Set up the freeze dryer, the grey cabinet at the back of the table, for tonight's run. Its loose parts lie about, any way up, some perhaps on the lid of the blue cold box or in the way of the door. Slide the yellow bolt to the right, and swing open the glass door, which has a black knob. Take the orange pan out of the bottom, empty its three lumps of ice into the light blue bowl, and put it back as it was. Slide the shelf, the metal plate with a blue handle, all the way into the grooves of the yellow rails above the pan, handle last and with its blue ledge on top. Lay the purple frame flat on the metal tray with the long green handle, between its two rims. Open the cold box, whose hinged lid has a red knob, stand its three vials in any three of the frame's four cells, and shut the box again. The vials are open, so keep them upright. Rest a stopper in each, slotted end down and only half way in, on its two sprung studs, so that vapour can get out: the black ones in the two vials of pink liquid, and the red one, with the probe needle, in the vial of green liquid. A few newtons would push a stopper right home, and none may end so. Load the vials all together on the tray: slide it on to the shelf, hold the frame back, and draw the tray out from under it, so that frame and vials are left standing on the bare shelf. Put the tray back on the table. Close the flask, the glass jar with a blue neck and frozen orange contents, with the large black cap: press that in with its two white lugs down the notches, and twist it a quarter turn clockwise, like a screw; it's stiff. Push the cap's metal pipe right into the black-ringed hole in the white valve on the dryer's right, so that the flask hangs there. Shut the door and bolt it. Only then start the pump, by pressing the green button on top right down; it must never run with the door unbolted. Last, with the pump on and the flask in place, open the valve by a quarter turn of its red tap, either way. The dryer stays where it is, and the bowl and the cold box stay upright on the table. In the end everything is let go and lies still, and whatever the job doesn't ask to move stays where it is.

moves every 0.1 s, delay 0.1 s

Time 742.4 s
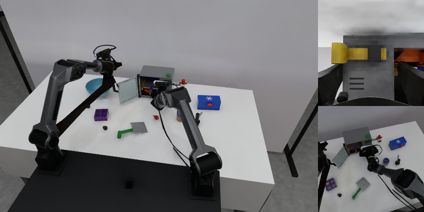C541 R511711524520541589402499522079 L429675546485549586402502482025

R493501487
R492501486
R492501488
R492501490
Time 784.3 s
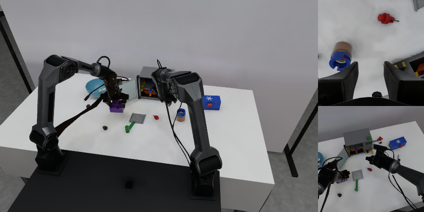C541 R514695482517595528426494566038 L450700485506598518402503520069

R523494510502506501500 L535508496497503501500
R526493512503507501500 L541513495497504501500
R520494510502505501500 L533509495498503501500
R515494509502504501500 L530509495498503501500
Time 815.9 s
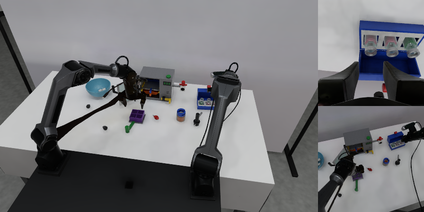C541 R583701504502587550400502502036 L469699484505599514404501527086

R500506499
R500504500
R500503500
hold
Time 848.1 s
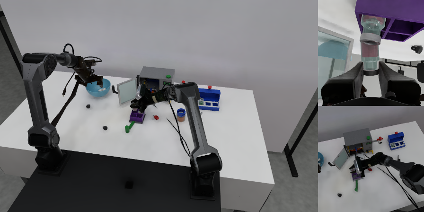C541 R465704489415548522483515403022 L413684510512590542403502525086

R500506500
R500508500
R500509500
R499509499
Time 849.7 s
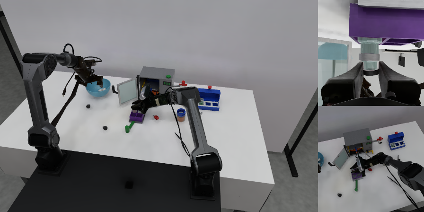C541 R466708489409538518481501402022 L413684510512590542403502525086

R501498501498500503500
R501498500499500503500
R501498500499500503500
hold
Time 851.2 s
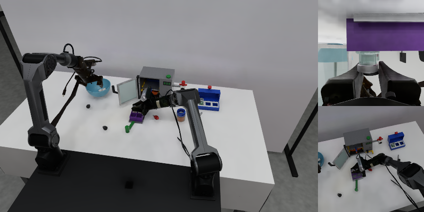C541 R466710490408535518481499402022 L413684510512590542403502525086

R499509494
R498510494
R498510494
R499510494
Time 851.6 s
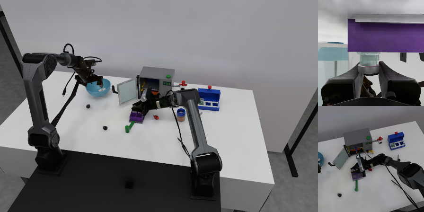C541 R466710490408534519480500402022 L413684510512590542403502525086

R499510494498499498514
R498510494498499498506
R498510494
R499508494
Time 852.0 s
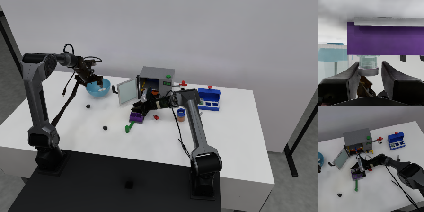C541 R466711489408534518480499402028 L413684510512590542403502525086

R499506495
R499504497
R499502499
hold
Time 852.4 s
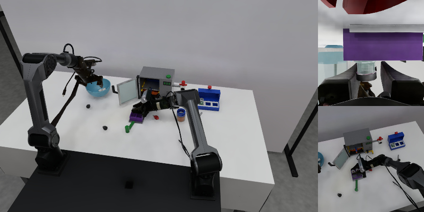C541 R466712488408535518481499402028 L413684510512590542403502525086

hold
hold
hold
hold
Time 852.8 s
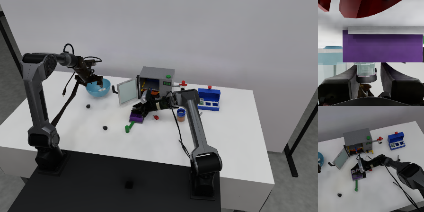C541 R466713488408535518481499402028 L413684510512590542403502525086

hold
R501494502
R502488504
R504475503500501501500
R505463503500502501500
R518464506499507502500
R533472508497512503500
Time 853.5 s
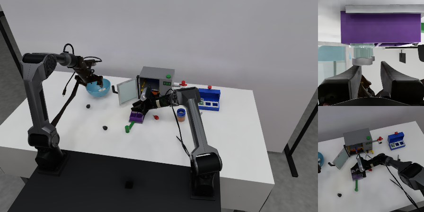C541 R466705488408535518480497402028 L413684510512590542403502525086

R539482510497514503500
R544487512497517503500
R544487513499518503500
R542487512499517502500
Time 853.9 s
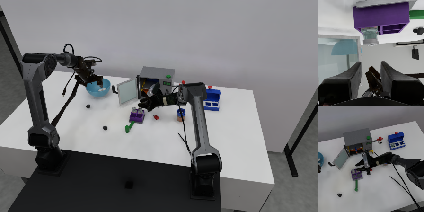C541 R479702489411535530465491407028 L413684510512590542403502525086

R544487513500518502500
R546486512501518502500
R544487512501517502500
R545487512502517501505
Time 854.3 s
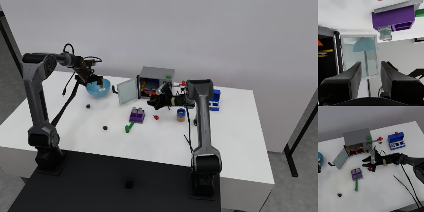C541 R492699492418535545448489415028 L413684510512590542403502525086

R546487512502518501505
R546488511503518501500
R547488511503518501500
R548487511503518500500
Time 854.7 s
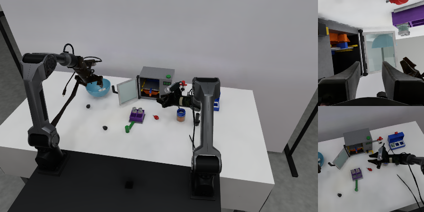C541 R506697494427534559434488426032 L413684510512590542403502525086

R547487511503517499500
R548487511504517499500
R549488510504517499500
R549488509504517499500
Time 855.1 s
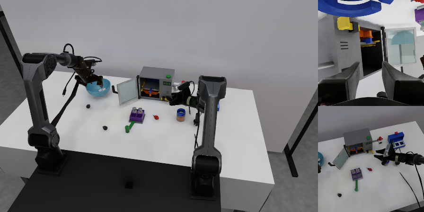C541 R520695497439534572422490438032 L413684510512590542403502525086

R550489509504518498500
R551490509504518497500
R552491509504517497500
R537493507503512498500
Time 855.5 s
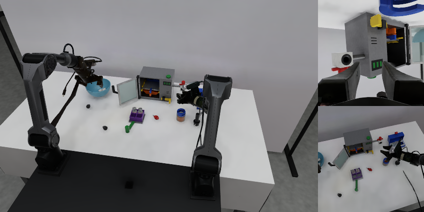C541 R534693499454533582412494453032 L413684510512590542403502525086

R536498507503512498500
R539502507502513498500
R546505507501515498500
R537506505501512499500
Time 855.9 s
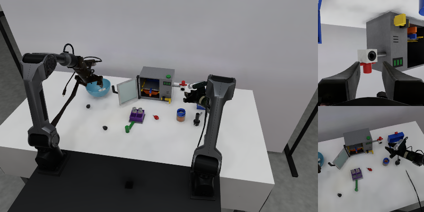C541 R545694501466532588406496465032 L413684510512590542403502525086

R533511505500511499500
R529512505500509499500
R529512505500509499500
R528509505500508498500
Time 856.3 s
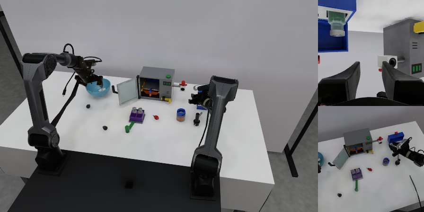C541 R553698502475534590403496474032 L413684510512590542403502525086

R523506505501507498500
R519504505501505499500
R517503505501505499500
R516502505501504499500
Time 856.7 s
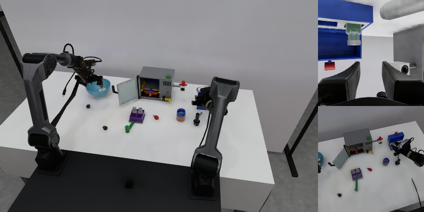C541 R558701502479536591402497479032 L413684510512590542403502525086

R516502504501504499500
R515502504501504499500
R515502504501504499500
R514500504501504499500
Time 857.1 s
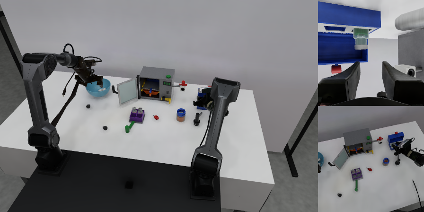C541 R561703503482536591402497482032 L413684510512590542403502525086

R511498503502503499500
R509497503502502499500
R508497503
R507497503
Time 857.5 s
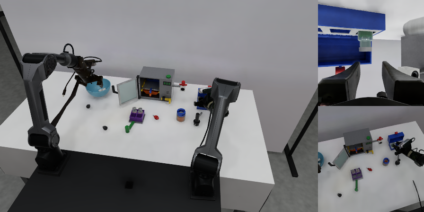C541 R562704503484537592401498483032 L413684510512590542403502525086

R507496503
R505497502
R503497502
R501498501
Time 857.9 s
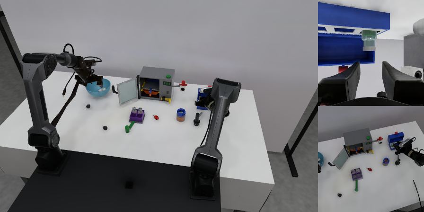C541 R564703503485536592401499484032 L413684510512590542403502525086

hold
hold
hold
hold
hold
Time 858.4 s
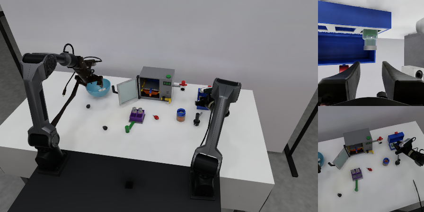C541 R564703503485535592401499484032 L413684510512590542403502525086

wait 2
R499506505
R497512509
R496514511
R495513510
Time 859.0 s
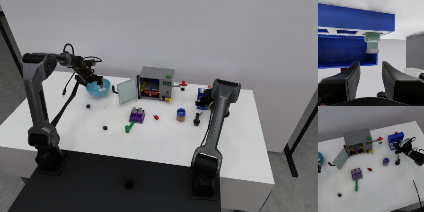C541 R565706505486535593401498485032 L413684510512590542403502525086

R493510509
R494508507
R495508506
R495506504
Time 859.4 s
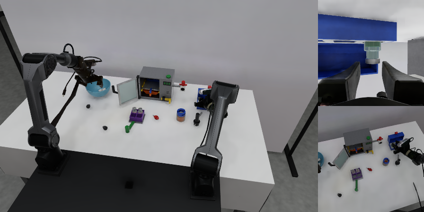C541 R564709508486535593401498485032 L413684510512590542403502525086

R495507504
R495507505
R495507504
R495505503
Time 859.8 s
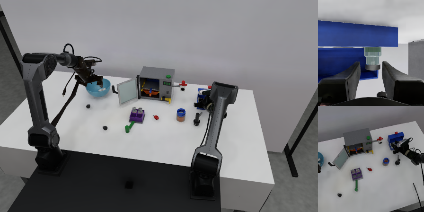C541 R563710509486535593401498485032 L413684510512590542403502525086

R496503501
R496501501
R496501501
R496501501
R497501500
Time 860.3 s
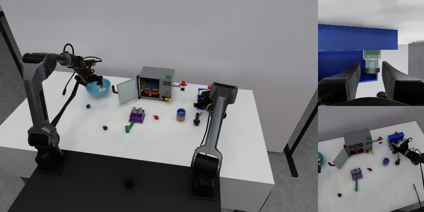C541 R563711509485535593401498485032 L413684510512590542403502525086

R498502500499499500494
R499502500499500500494
R500501500499500500488
R500502499499500500488
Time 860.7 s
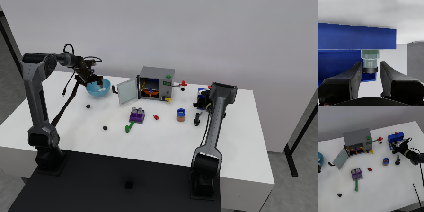C541 R562711509485535593401499485023 L413684510512590542403502525086

R500501499499500500488
R500501499500500500488
R500501499500500500494
R500501499500500500494
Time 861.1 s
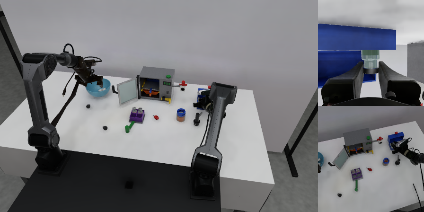C541 R562711509485535593401499485021 L413684510512590542403502525086

R500501499500500500494
R500500500500500500504
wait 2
R500498501
R500496503
R500492503
R500489503
R500486503
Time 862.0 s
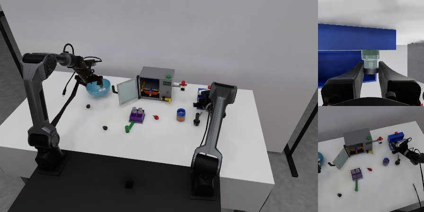C541 R563711509486536592401498485021 L413684510512590542403502525086

R500483503
R499480503
R499480502
R499479502
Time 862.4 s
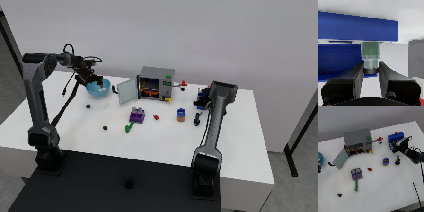C541 R563707510486536592401499485021 L413684510512590542403502525086

R499477501
R499476501
R499476500
R490476498
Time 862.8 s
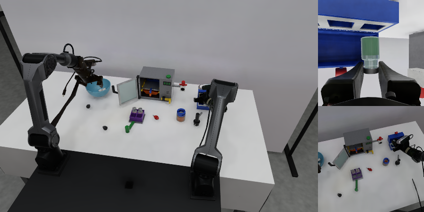C541 R563702510486536592401499485021 L413684510512590542403502525086

R481475495
R469478491
R462480489
R460482488
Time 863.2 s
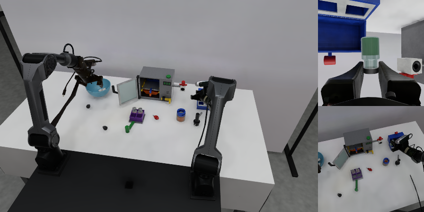C541 R554696508485537592401498484021 L413684510512590542403502525086

R473486492
R474486493
R471484491
R465482489
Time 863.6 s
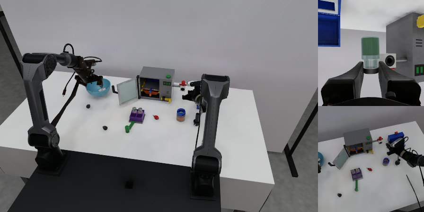C541 R544694504485537592401499484021 L413684510512590542403502525086

R472485493
R472486492
R470486490501501501500
R464485488
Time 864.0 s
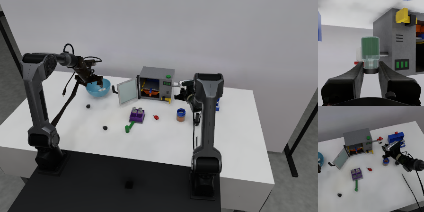C541 R534691501485537592401499484021 L413684510512590542403502525086

R472487492
R471490492
R469492490
R464493488
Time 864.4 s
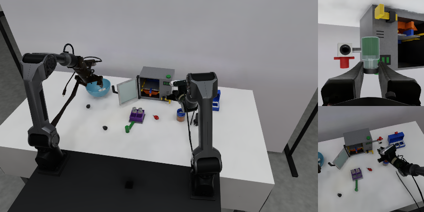C541 R523689497485537592401498484021 L413684510512590542403502525086

R473493491
R473496491
R470498491
R464500489
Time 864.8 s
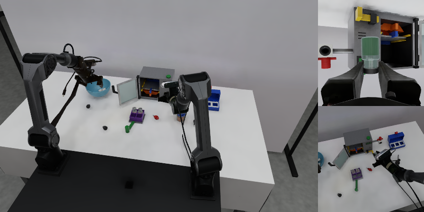C541 R512690494485538591401499484021 L413684510512590542403502525086

R472498492503501501500
R473502492503501501500
R471505491
R466507490
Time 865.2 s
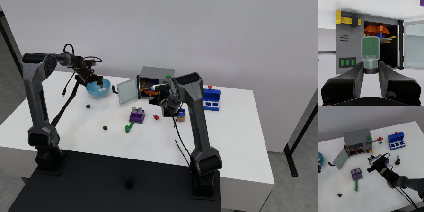C541 R501692490485538591401498484021 L413684510512590542403502525086

R473503493
R473501495503501500500
R470501495504501500500
R464503493504501501500
